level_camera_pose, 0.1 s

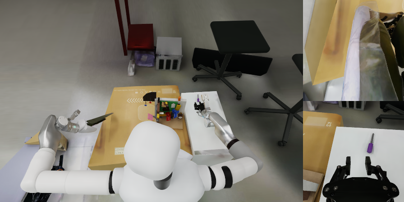R 333 1167 771, -14 48 86, 99 1 16, 29. L -406 1137 527, 47 86 21, 83 -51 23, 70. Camera 1250, -1 83 56, 100 1 0
R583792443486548586599501516029 L398784382547586521583449523070

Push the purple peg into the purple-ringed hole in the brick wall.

R585795447495549587600501505029
